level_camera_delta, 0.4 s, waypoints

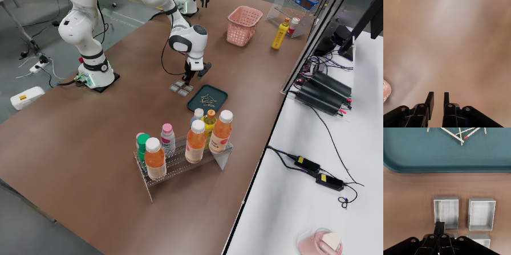R 29 852 954, -13 99 9, -52 1 -86, 1. L 117 592 1380, 0 100 -8, -99 -1 -13, 18. Camera 884, 5 81 59, 100 -6 0

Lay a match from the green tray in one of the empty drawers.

R499497499500500500499 L500500500500500500499
